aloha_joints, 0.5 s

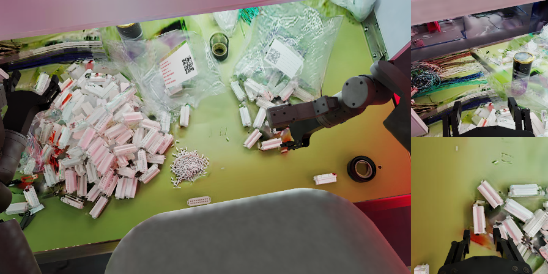R joints 11 53 -34 -103 -9 20 69, 312 -190 59, -2 44 -90, 100 6 0, 36. L joints 17 17 -23 -112 -13 22 -32, 475 338 219, 94 -24 -24, -26 -97 -5, 72. Camera 117 33 889, 26 -4 -97, -15 -99 0
[0.300, 0.299, -0.400, -1.957, -0.224, 0.385, -0.550, 1.00, 0.199, 0.929, -0.593, -1.794, -0.150, 0.356, 1.205, 0.49]

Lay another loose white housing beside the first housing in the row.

[0.300, 0.299, -0.400, -1.957, -0.224, 0.385, -0.550, 1.00, 0.238, 0.881, -0.728, -1.730, -0.154, 0.355, 1.102, 0.51]
